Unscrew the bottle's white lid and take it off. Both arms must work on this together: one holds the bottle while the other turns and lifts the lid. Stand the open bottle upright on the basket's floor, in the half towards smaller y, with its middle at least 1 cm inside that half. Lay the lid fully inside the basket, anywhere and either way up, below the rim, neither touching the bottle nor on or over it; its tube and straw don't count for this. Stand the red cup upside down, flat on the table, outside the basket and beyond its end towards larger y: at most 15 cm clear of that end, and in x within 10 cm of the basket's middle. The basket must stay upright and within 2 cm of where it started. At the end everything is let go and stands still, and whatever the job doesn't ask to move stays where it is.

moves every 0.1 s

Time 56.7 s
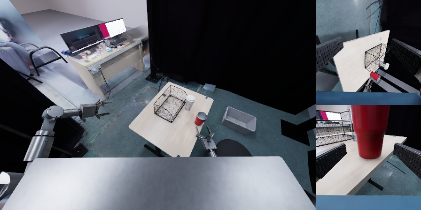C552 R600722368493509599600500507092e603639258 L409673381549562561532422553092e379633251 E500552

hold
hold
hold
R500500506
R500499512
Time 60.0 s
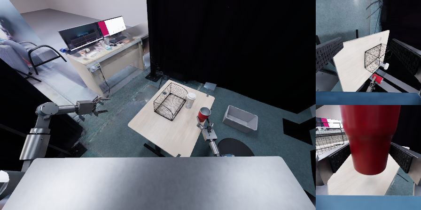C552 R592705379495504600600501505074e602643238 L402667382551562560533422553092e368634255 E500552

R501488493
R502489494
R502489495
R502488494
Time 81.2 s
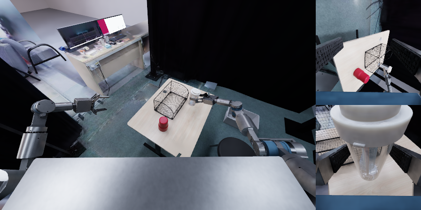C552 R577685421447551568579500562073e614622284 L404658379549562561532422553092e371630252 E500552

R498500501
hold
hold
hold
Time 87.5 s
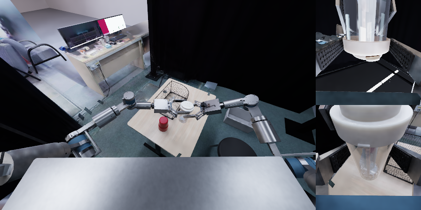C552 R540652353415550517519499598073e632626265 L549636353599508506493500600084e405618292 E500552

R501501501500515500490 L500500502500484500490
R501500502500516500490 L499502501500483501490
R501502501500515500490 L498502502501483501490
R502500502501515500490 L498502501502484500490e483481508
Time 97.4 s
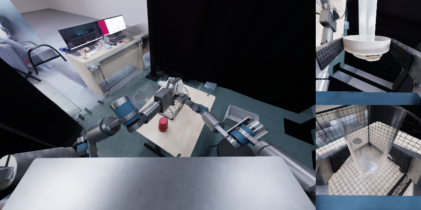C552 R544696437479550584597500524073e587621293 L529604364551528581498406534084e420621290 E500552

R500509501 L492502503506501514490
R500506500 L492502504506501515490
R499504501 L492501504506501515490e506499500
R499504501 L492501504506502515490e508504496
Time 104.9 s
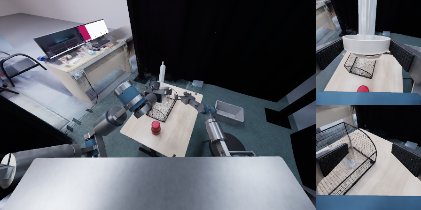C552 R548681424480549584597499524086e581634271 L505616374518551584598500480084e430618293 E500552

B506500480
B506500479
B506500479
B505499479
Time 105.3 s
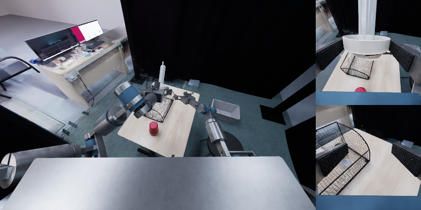C552 R547678424480549585597499523086e578630271 L504612375518551584598500479084e428614293 E500552

B505499479
B505499479
B505499479
B505499479
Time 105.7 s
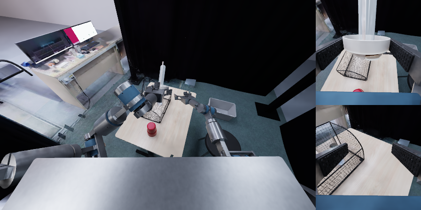C552 R547678424480549585597499523086e578630271 L504612375518551584598500479084e428614293 E500552

B505499480
B506499480
B506499479
B506498479
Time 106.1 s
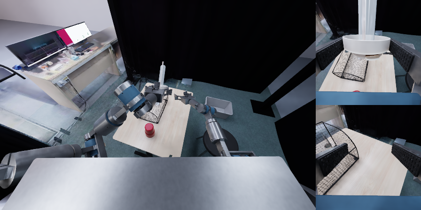C551 R544680428480549585597499524086e576633274 L501615378518551584598500480084e425617296 E500552

B505498479
B505498479
B505499479
B506499479
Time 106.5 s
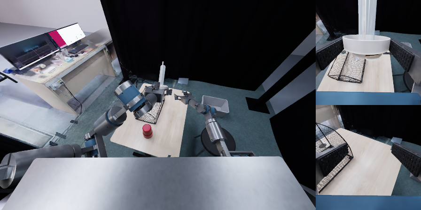C551 R544680428480549585597499524086e576633274 L501615378518551584598500480084e425617296 E500552

B506499479
B506498479
B504498485
B503499491
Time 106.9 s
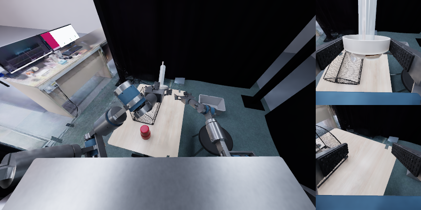C552 R547680425479549584597499524086e580632272 L505614375517551584598500480084e429616293 E500552

hold
hold
hold
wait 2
L498504504499499500490e500500500
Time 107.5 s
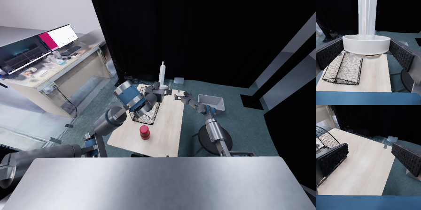C552 R547680425479549584597499524086e580632272 L504615375517551584598500480084e429616293 E500552

L492515516497497502490e499500500
L484529531495496504490e498501500
L475545542492494505490e495502499
L467560546489493504490e495502499
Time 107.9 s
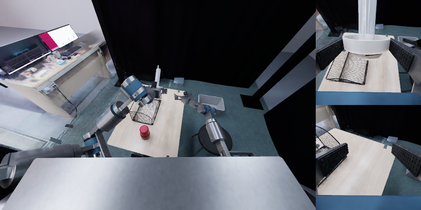C552 R547680425479549584597499524086e580632272 L495631389507560580599504487084e428617293 E500552

L459573545487493503490e494502499
L454583537485492502490e494502498
L454587526484492501490e496502498
L457589514484493499490e496502498
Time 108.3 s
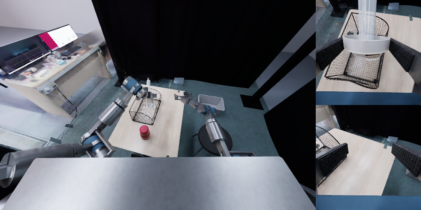C552 R547680425479549584597499524086e580632272 L478662402498574567600506496084e426618292 E500552

L463582502484494497490e496502497
L471570494486495496490e497502497
L481553492490496496490e498502498
L490531493495498498490e498502498
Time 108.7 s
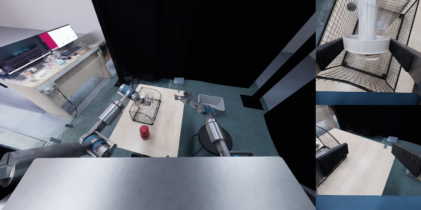C552 R547680425479549584597499524086e580632272 L464694400498587550600501503084e425618291 E500552

L496510497e499501499
hold
hold
hold
hold
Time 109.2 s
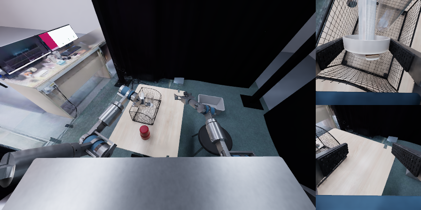C552 R547680425479549584597499524086e580632272 L464696400498587549600501504084e424619291 E500552

L501505502500500500507
L501510504
L500511505500501500500
L500510505
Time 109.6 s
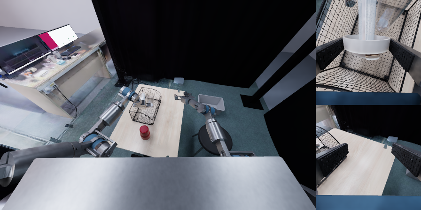C552 R547680425479549584597499524086e580632272 L464700401498587549600501502084e425617292 E500552

L501510505
L501510505500501500500
L500510506
L500510506e507494502
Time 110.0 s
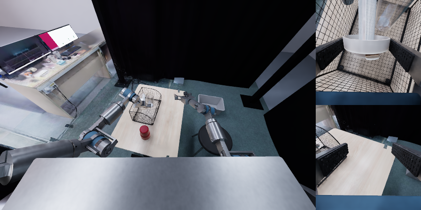C552 R547680425479549584597499524086e580632272 L464705404499587549600500502084e426615294 E500552

L501510505e508494502
L501510505500501500500
L501510506
L501509506
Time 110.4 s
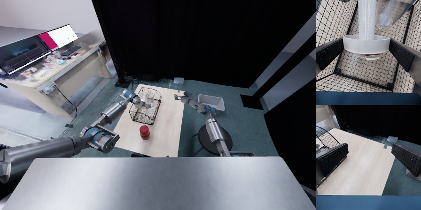C552 R547680425479549584597499524086e580632272 L465709405499587549600501500084e427612296 E500552

L501509506500501500500
L500510506
L500509506e507477514
L501508507e506491509
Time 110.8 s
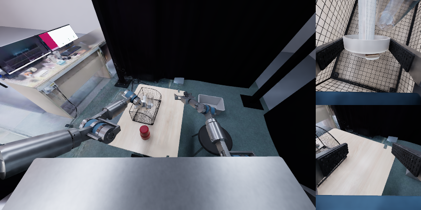C552 R547679425479549584597499524086e580633272 L465714408500587549600501500084e429604302 E500552

L502509507
R500503499 L500511507
L500512506
R501497500 L500512506
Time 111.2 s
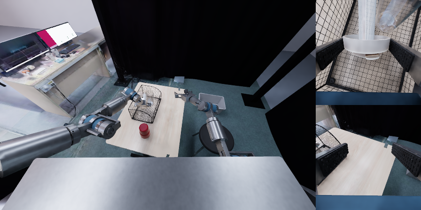C552 R545673428479550584597500524086e577632274 L463709413500587549600500500084e428599307 E500552

R501494500 L500510505
R501494500 L500508504
R501492500 L500506502
R501493499 L500506500
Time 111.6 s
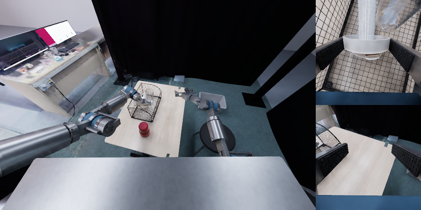C552 R547667424479550584597500524086e578630271 L465706411500587549600500499084e430595305 E500552

R501492499 L500504500
R501494500 L500503500
R500496500 L500503499
R500498500 L500504497
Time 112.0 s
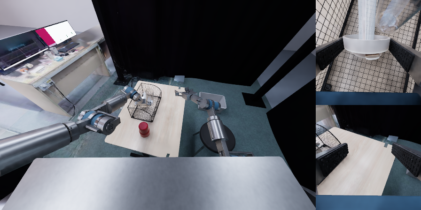C552 R547666424479550584597500524086e577630271 L465706412500586550600500499084e430594306 E500552

L500505497
L500505497
L500505497
L500504497
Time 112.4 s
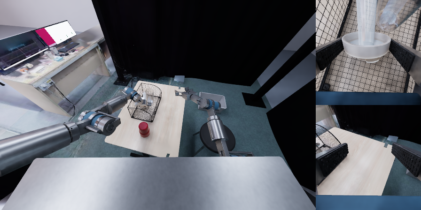C552 R547666424479550584597500524086e577630271 L466707411500586550600500499085e430594306 E500552

L499503497500500500514
L499502498500500500510
L500501499500500500508
hold
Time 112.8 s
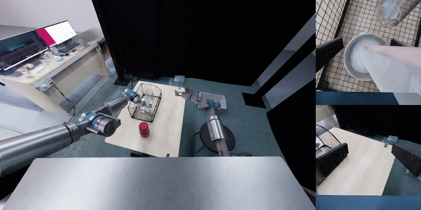C552 R547666424479550584597500524086e577630271 L466710409500587550600500499092e430595305 E500552

hold
hold
hold
L500494497e503497495
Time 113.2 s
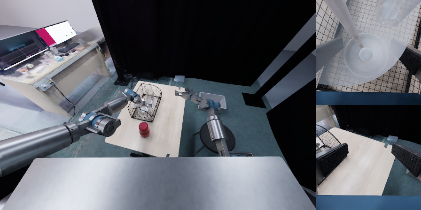C552 R547666424479550584597500524086e577630271 L466710409500587550600500499092e430595305 E500552

L500489495e504526475
R501497500 L500486493
L500491493
R500503500 L500496491
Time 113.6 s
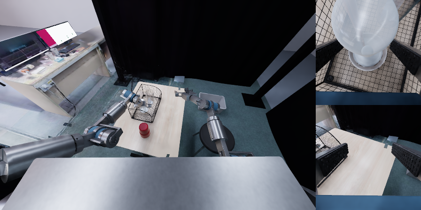C552 R545669425479550584597500524086e576631271 L463709407500587549600500500092e430609296 E500552

R500503499 L500490493e492514492
L500489493e489514494
L499492494
L499491495
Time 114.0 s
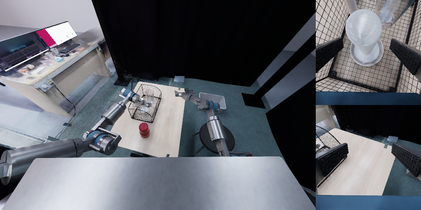C552 R545669425479550584597500524086e576631271 L463703405500587550600500500092e427614293 E500552

L500488494
L500488494
L500491495e490505501
L499491495e488504502
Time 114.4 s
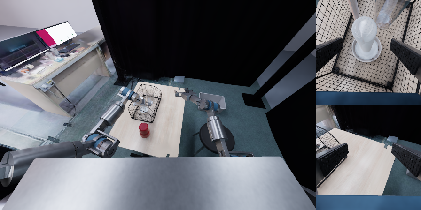C552 R545669425479550584597500524086e576631271 L463698403500587550600500500092e426616291 E500552

L499488495
L500488495
L500490496
L500490495
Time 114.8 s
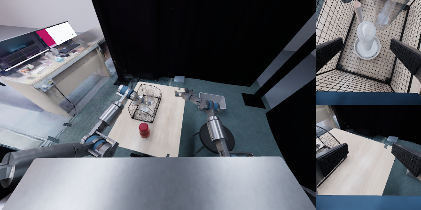C552 R545669425479550584597500524086e576631271 L463693401500587550600500500092e424618290 E500552

L500488495
L499488495e492502501
L500490496e492502503
L499490496
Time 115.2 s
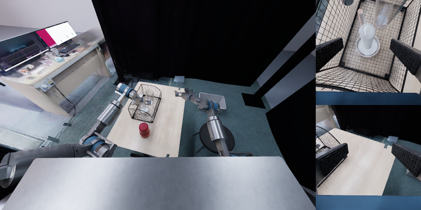C552 R545669425479550584597500524086e576631271 L463688399500587550600500500092e423619289 E500552

L499488495
L500488495
L500490496
L500495498
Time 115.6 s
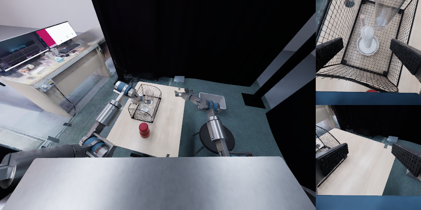C552 R545669425479550584597500524086e576631271 L463684398500587550600500500092e422619289 E500552

hold
hold
hold
hold
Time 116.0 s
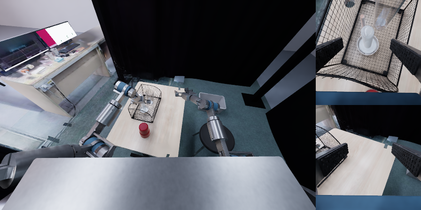C552 R545669425479550584597500524086e576631271 L463684398500587550600500500092e422619289 E500552

hold
hold
hold
hold
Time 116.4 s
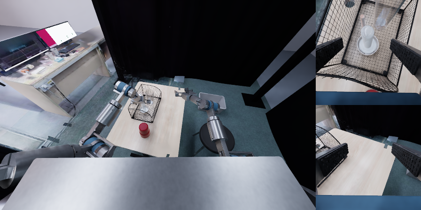C552 R545669425479550584597500524086e576631271 L463684398500587550600500500092e422619289 E500552

hold
hold
hold
hold
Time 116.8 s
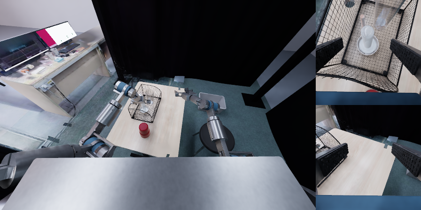C552 R545669425479550584597500524086e576631271 L463684398500587550600500500092e422619289 E500552

done
